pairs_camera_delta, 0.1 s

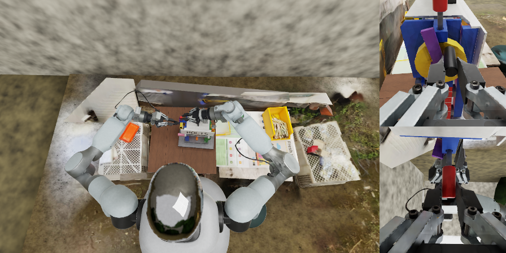R -47 -49 1076, -86 9 51, -9 94 -32, 15. L -79 -20 1138, 96 18 21, -11 95 -30, 14. Camera 1337, 0 -33 -94

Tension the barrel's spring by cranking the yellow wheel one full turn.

R: grip=-15 | L: position x=+1 y=-17 z=+6 rotation rx=+0.3 ry=-0.1 rz=-1.1 grip=-14
